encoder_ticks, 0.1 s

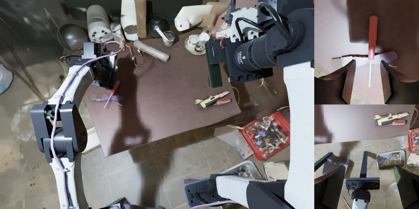R joints -12 87 111 -87 -5 -9, 279 -268 406, 47 0 -88, -3 -100 -1, 87. L joints -13 145 119 -41 6 16, 532 89 79, 36 -19 -91, -50 -86 -1, 43. Camera 93 -34 800, 37 -9 -93, -25 -97 0
1912,3034,3311,1056,1986,1947,87,1902,3700,3405,1582,2117,2231,43

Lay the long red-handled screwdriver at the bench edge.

1912,3034,3311,1056,1986,1947,87,1899,3714,3421,1573,2127,2240,42
